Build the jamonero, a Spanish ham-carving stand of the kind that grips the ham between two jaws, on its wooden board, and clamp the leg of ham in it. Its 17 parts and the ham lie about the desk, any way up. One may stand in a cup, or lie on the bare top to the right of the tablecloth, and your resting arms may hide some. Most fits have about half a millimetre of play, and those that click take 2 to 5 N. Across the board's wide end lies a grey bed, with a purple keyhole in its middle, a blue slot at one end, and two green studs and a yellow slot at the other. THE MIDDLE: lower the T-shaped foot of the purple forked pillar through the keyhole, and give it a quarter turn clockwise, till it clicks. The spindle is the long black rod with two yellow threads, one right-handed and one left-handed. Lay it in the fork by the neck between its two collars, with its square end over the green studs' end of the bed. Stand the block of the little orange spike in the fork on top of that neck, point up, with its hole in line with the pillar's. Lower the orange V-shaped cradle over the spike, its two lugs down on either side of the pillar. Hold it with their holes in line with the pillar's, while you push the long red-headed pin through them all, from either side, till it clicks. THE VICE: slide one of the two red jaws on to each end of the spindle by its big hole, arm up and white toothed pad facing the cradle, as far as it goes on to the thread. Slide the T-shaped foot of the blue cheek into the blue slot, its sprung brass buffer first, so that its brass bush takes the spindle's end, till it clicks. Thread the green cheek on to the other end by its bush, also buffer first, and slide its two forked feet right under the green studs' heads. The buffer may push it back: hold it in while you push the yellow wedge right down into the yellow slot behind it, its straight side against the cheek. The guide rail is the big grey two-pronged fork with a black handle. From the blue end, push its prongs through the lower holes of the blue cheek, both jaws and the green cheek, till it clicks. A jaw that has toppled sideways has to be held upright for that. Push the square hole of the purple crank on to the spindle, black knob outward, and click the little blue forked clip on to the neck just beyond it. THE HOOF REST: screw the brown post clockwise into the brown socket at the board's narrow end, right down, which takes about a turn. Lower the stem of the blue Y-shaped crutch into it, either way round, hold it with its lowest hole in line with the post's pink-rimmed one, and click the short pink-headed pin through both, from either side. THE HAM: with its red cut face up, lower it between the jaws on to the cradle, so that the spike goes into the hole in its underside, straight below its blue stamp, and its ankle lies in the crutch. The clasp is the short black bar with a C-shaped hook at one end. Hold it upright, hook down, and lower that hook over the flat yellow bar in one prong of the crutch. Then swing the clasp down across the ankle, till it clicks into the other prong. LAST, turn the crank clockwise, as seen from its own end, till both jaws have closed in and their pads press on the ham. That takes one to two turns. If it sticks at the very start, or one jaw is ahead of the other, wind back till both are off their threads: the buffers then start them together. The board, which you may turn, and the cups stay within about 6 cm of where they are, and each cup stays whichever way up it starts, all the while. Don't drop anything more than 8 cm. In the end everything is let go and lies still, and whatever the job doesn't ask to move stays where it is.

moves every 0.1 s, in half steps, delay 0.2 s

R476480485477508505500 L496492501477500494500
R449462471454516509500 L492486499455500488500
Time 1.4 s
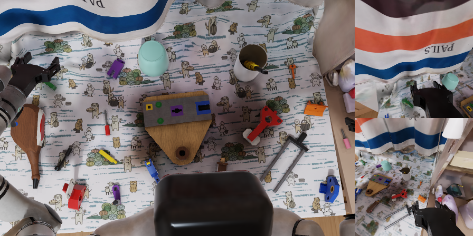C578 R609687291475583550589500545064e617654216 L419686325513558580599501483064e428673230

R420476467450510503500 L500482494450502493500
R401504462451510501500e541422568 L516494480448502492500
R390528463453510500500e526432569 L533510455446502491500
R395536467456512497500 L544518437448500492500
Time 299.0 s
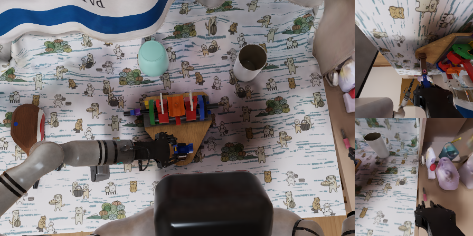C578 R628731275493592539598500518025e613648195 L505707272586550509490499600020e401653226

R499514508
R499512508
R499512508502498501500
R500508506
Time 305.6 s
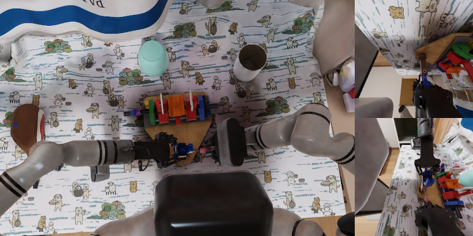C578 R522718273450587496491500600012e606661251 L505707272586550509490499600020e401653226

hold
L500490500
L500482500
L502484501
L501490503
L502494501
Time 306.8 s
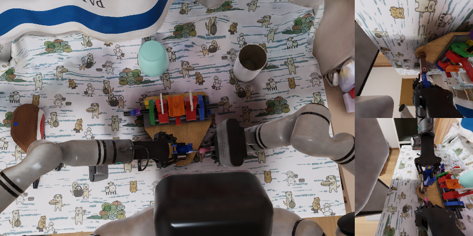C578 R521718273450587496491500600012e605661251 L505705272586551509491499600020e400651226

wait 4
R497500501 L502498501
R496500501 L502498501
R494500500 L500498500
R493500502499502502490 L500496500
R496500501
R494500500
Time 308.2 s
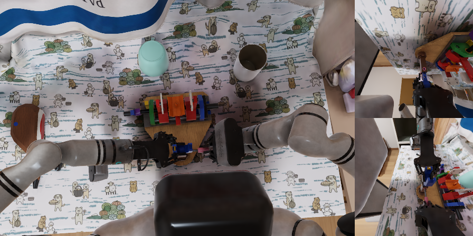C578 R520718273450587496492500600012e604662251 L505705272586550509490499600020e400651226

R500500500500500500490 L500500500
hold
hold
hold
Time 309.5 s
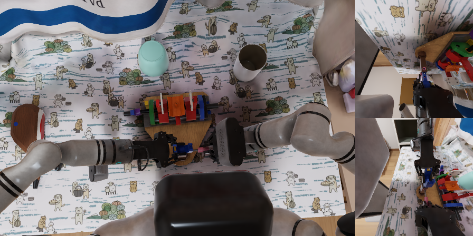C578 R520716273449586496491499600012e605661251 L505705272586550509491499600020e400651226

R504502501
R504502501
R504502501
R504502501
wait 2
R500500500
R496500501
R492500499
R492500497
R492500497
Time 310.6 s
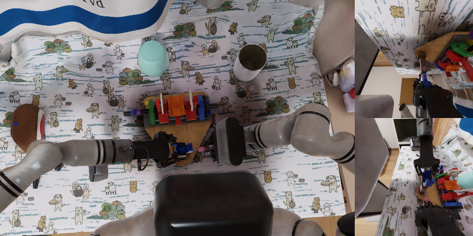C578 R520716274450586496491499600012e605661252 L505705272586550509490499600020e400651226

R492500497
R491500497
R492500499
R492500499
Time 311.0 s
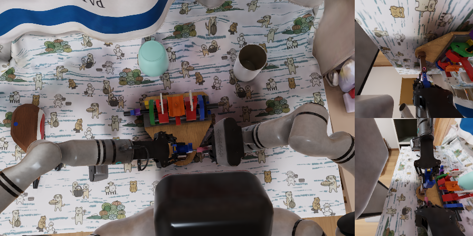C578 R519717273449586496491499600012e604662252 L505705272586550509490499600020e400651226

R490500499
R490498499
R490498499
R490498499
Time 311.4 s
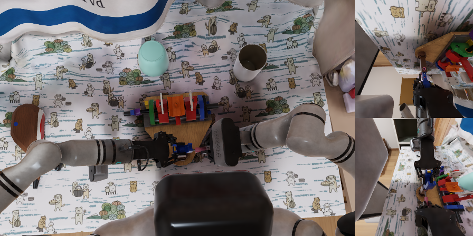C578 R518717273450586496491499600012e603662253 L505705272586550509490499600020e400651226

R486498497
R500500500500500500490
R500500500
hold
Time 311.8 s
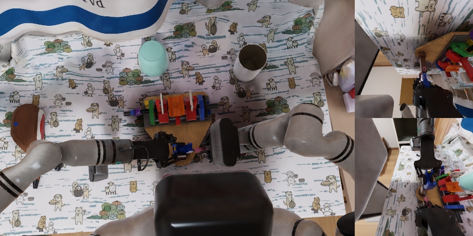C578 R518717273450587496491499600012e603662253 L505705272586550509490499600020e400651226

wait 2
R496498499
R494498500
R492496499499500502490
R490496499
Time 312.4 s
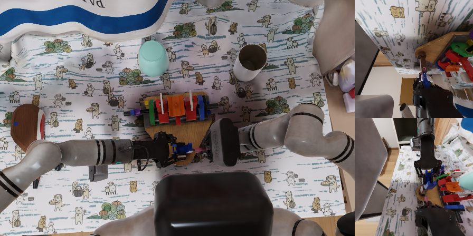C578 R518717273450587496491499600012e603662253 L505705272586550509490499600020e400651226

R488496498
R488496498
R485496499
R484496498
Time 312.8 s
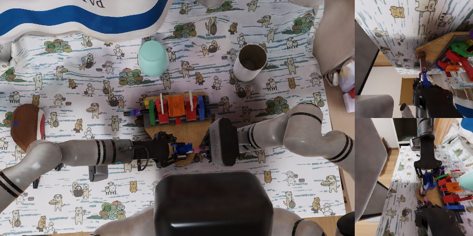C578 R518717273451587496491500600012e602662254 L505705272586550509490499600020e400651226

R500500500500500500490
R500500500
hold
hold
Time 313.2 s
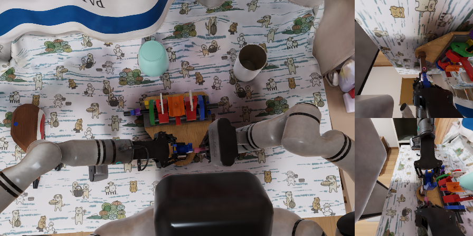C578 R518717273451587496491500600012e602662254 L505705272586550509491499600020e400651226

hold
R498496499
R498494499499500502490
R496494499
R494494500501498504490
R492496499
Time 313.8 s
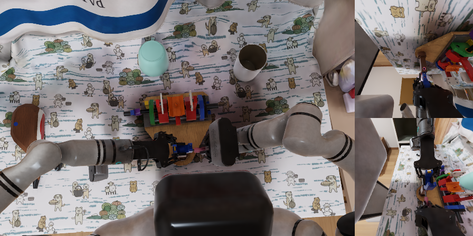C578 R518717273451587496492500600012e602662254 L505705272586550509491499600020e400651226

R490496499
R488496498
R488494498
R485494499
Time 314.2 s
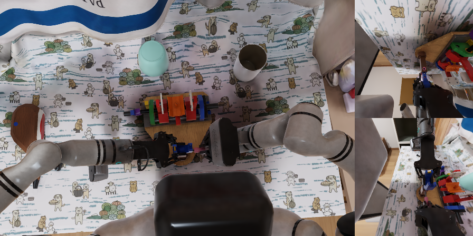C578 R518717273450587496491500600012e602662253 L505705272586550509491499600020e400651226

R485496499
R488498498
R490498499
R490498499
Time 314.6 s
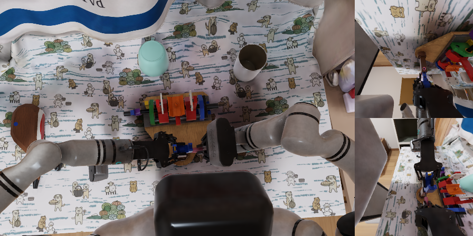C578 R516716273450586496491500600012e601663254 L505705272586550509490499600020e400651226

R490498499 L500500500500500500514
R490498499 L500500500500500500509
R490498499 L500500500500500500507
R492498499
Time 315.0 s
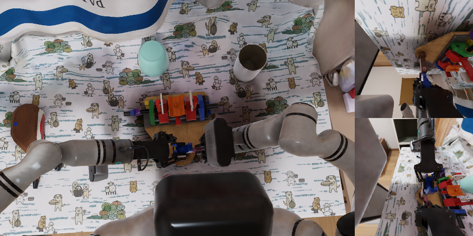C578 R514716273450586496491500600012e600663255 L505705272586550509490499600024e400651226

R494498500
R492498499
R490498499
R490498499
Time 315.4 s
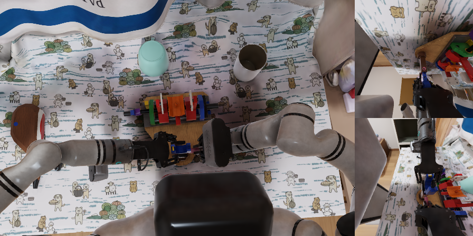C578 R513716273450586496491500600012e599663256 L505705272586550509490499600028e400651226

R490498499
R490498499
R490496499499500502490
R490496499
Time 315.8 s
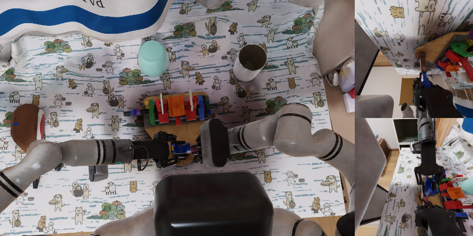C578 R512716272450586496491500600012e598664256 L505705272586550509490499600028e400651226

R490496499
R490496499
R490496499
R490496499
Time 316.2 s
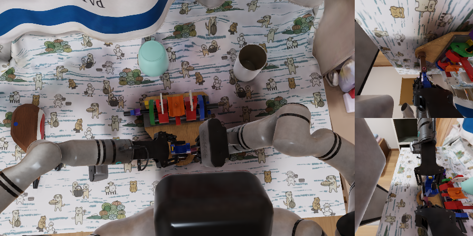C578 R512716272450587496491500600012e598664256 L505705272586550509490499600028e400651226

R490496499
R490496499
R490496499
R490496499
R490496499
R492496499501500503514
R496498499499500502510
R498498499499500502507
R504502499
R504502501
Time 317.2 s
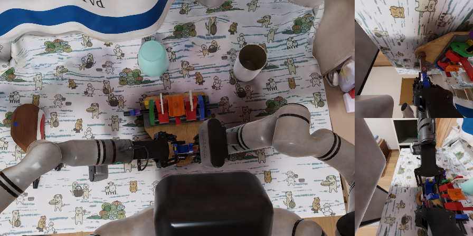C578 R511716272449586496491500600021e598664256 L505705272586550509490499600028e400651226

hold
hold
hold
hold
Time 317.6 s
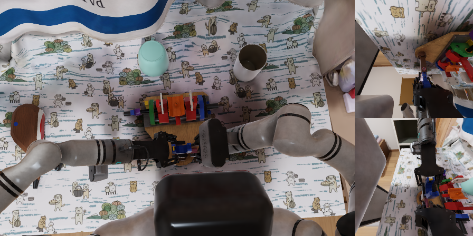C578 R511716272449586496491500600021e598664256 L505705272586550509490499600028e400651226

R515482501499500497500 L482488498
R525464501 L463478495
R550458516502500505500 L432490495488492510528
R573460528503500514500 L411506494474486518528
R598472541502506524500 L391522495467480526519
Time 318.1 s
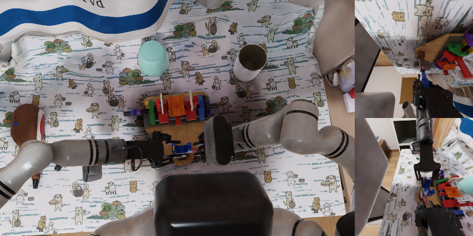C578 R514713273450586495492501600021e599662257 L502702272586550509491499600028e399649224

R609480546502508530500 L382530496462474529500e476440485
R617492546499512532500 L380530497463470531500e480444484
R613496545498510535500 L381532495465468532500
R612502544498510535500 L381532495467468533500
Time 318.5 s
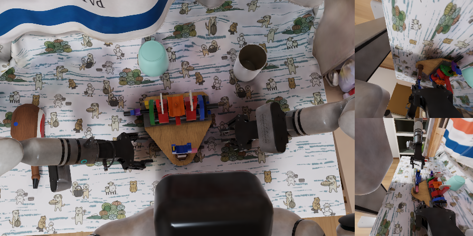C578 R533705282434575499491494599021e615656241 L479706271574566508471522593055e392635222

R608502543500508536500 L378532497468466531500
R560500522498504523500 L380528497471464532500
R513496505497502508500 L382528498473462533500
R494496498 L381528500478462532500e497474497
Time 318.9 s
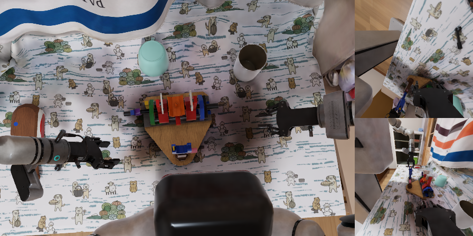C578 R555706291418557503498491600021e618654236 L456712270557582506443534575055e390624221

L381526500478460532500e499484496
L381528493480458533500
L382528496482458534500
L382526498486456533500
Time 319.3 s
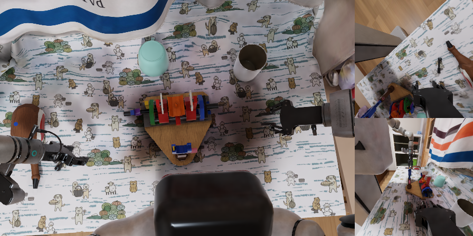C578 R556705291417556503499492600021e618654237 L435717269538592504420531551055e389618221

L383524500490458533500
L383526500492458533500e501508503
L384526503494456534500e500518506
L435516498498476518500
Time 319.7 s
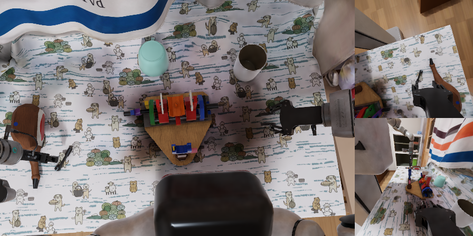C578 R556705291417556503498492600021e618654237 L411723268515599501403514519055e389615223

L481504500498496506500
hold
hold
hold
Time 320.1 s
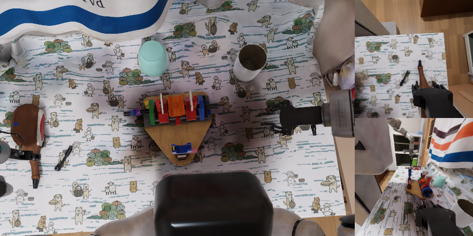C578 R556705291417556503498492600021e618654237 L397726268500600500400500500055e389617223

hold
L498518499
L496534499
L499536502503498499500
L501524503
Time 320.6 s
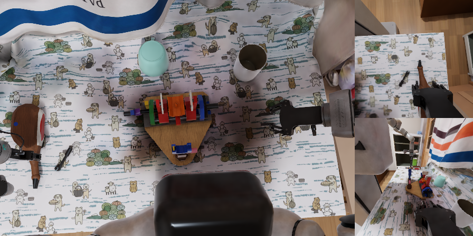C578 R556705291417556503498492600021e618654237 L396728268500600499400500499055e389618224

L500520500
L500518500
L500516500
L499514502
